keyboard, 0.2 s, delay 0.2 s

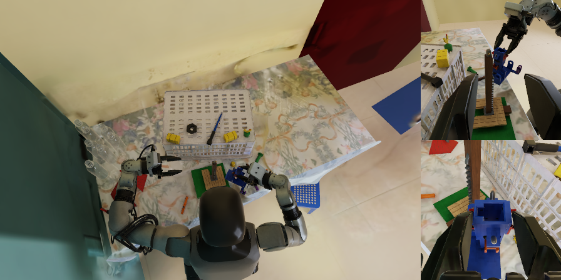R 128 955 310, -78 47 41, 44 -3 90, 34. L -113 853 303, 98 14 12, 12 0 -99, 41. Camera 1163, 0 90 43, 100 0 0

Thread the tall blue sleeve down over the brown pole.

R> a7 r28 s7 k1 q8 l2 x34 L> x1
